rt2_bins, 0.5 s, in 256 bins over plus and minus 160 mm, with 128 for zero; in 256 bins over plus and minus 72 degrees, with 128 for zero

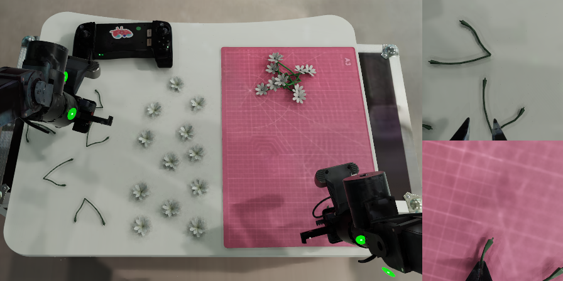R 221 -242 16, 37 10 -92, 24 -97 -1, 1. L 416 231 56, 32 -11 -94, -31 -95 0, 17. Camera 0 -4 845, 42 -2 -91, -2 -100 1

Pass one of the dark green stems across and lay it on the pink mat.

0 128 128 128 128 128 129 216 128 128 128 128 128 128 206
